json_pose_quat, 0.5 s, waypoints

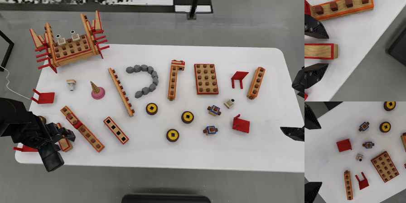R 391 -303 254, 29 0 -96, 83 -49 25, 103. L 330 440 12, 0 1 -100, -60 80 0, 55. Camera 213 86 740, 39 1 -92, 2 -100 0
{"right": {"position": [0.391, -0.303, 0.254], "rotation": [0.073, 0.854, 0.499, 0.126], "gripper": 0.103}, "left": {"position": [0.330, 0.440, 0.012], "rotation": [0.001, -0.317, 0.948, 0.002], "gripper": 0.055}}

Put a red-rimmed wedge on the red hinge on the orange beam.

{"right": {"rotation": [0.073, 0.854, 0.500, 0.125]}, "left": {"rotation": [-0.003, -0.316, 0.949, 0.001], "gripper": 0.000}}
